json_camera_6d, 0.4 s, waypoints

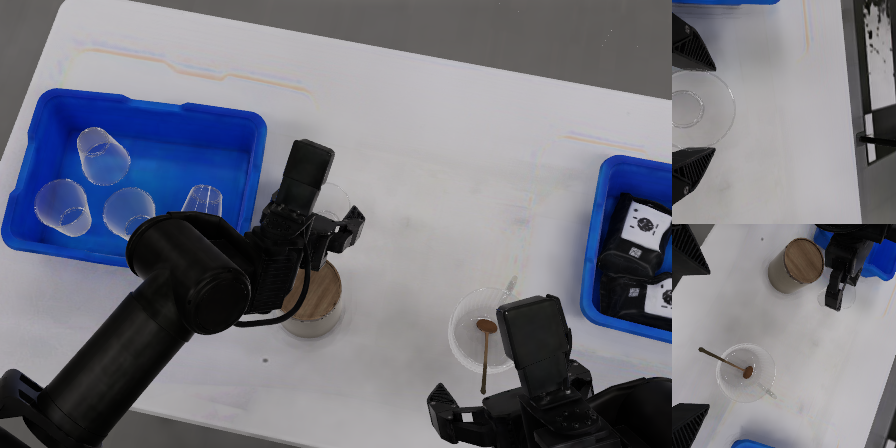R 158 158 905, -13 -15 98, 97 -24 9, 104. L -13 -25 1148, 24 -29 93, 93 35 -14, 69. Camera 1138, 0 -35 -94
{"right": {"position": [0.158, 0.158, 0.905], "rotation": [-0.225, -0.959, -0.174, 0.965, -0.244, 0.093], "gripper": 0.104}, "left": {"position": [-0.013, -0.025, 1.148], "rotation": [0.285, -0.891, -0.353, 0.927, 0.350, -0.135], "gripper": 0.069}}

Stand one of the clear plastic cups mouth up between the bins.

{"right": {"position": [0.158, 0.158, 0.905], "rotation": [-0.226, -0.959, -0.173, 0.965, -0.244, 0.092], "gripper": 0.104}, "left": {"position": [-0.015, -0.023, 1.154], "rotation": [0.285, -0.891, -0.353, 0.927, 0.350, -0.135], "gripper": 0.084}}
